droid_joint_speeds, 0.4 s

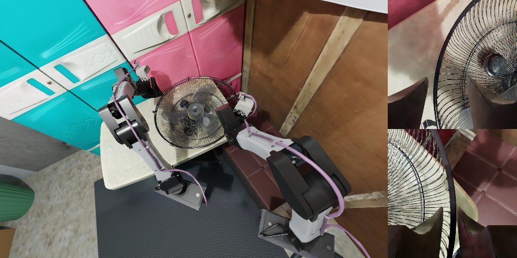R joints 48 112 67 1 34 45, 377 80 66, 82 7 -57, -8 -97 -24, 18. L joints 45 118 96 -34 37 24, 410 514 128, 74 -11 -66, 6 -97 23, 50. Camera -7 -12 730, 37 35 -86, 35 -91 -22

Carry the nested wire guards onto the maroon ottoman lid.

[0.00, 0.00, 0.00, -0.01, 0.00, 0.00, 1.00, 0.02, 0.09, -0.31, 0.36, 0.06, 0.07, 0.42]
